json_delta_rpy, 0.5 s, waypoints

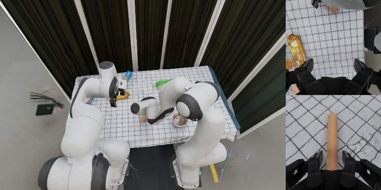R 389 7 38, 39 -32 -86, -63 -78 0, 42. L 326 243 301, -2 1 -100, -100 2 2, 85. Camera -178 40 1165, 54 3 -84, 4 -100 -1

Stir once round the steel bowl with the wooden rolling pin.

{"right": {"position": {"x": 1.5, "y": 0.7, "z": -4.5}, "rotation": {"roll": 0.2, "pitch": -0.2, "yaw": 0.0}, "grip": 0.00}}
